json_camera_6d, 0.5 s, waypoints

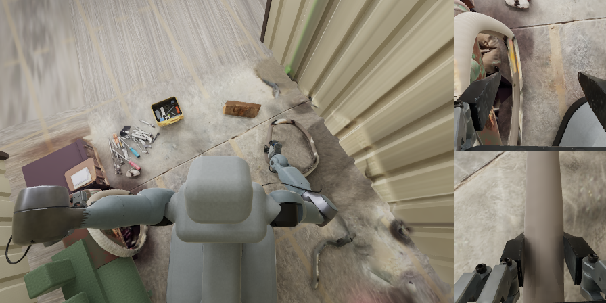R 283 -40 1527, -3 -34 94, 99 12 8, 33. L -582 236 1022, 4 -5 100, 92 -38 -5, 73. Camera 1514, 0 -31 -95
{"right": {"position": [0.283, -0.040, 1.527], "rotation": [0.137, -0.932, -0.336, 0.990, 0.117, 0.079], "gripper": 0.033}, "left": {"position": [-0.582, 0.236, 1.022], "rotation": [-0.380, -0.925, -0.029, 0.924, -0.378, -0.052], "gripper": 0.073}}

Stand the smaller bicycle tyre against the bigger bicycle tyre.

{"right": {"position": [0.143, -0.033, 1.441], "rotation": [0.084, -0.910, -0.405, 0.925, -0.081, 0.372], "gripper": 0.000}, "left": {"position": [-0.505, 0.111, 1.074], "rotation": [-0.305, -0.952, -0.002, 0.935, -0.299, -0.192], "gripper": 0.075}}
